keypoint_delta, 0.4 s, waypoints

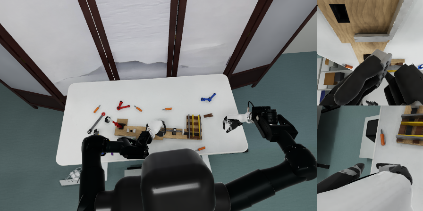R 363 973 361, -47 72 -51, -22 46 86, 21, tips -18 141 185, -14 179 189, -25 143 149, -46 148 144, -68 151 138. L 40 1088 404, 76 64 0, 3 -3 100, 16, tips 45 122 189, 45 180 195, 49 130 149, 69 135 140, 89 138 130. Camera 1143, 0 88 47, 100 0 0

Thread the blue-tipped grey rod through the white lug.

R500500500501497495498503505t500501500i500499500 L507500500499500483500499515t500500500i500501500
